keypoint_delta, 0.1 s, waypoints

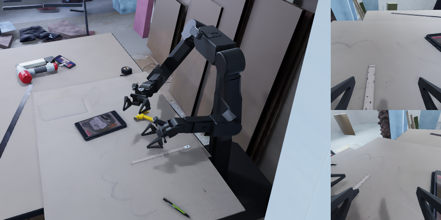R -174 1045 1523, -45 29 -85, -86 14 50, 99. L -96 1128 1378, -90 33 -30, -32 -1 95, 99. Camera 1220, 0 56 83, 100 0 0

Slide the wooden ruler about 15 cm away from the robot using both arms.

R505513490513519504507509496 L500502502
